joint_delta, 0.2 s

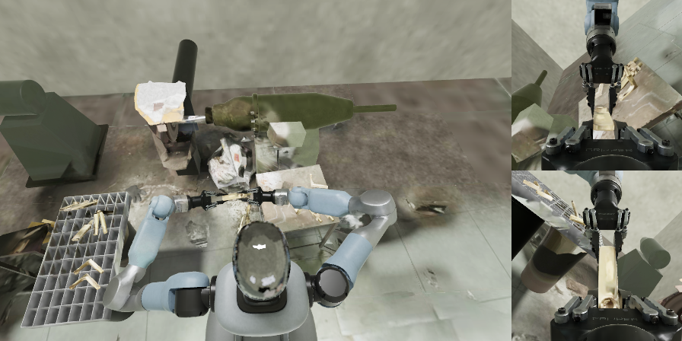R joints -150 -46 90 99 32 27 1, 477 81 191, 21 95 -23, 76 -1 65, 27. L joints 46 -34 -19 -102 -19 -19 60, 460 135 212, 28 -90 -34, -77 1 -64, 27. Camera -150 13 1352, 55 -2 -83, -5 -100 -1

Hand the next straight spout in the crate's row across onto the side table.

R500499500499500503498473 L501501499500499499500519
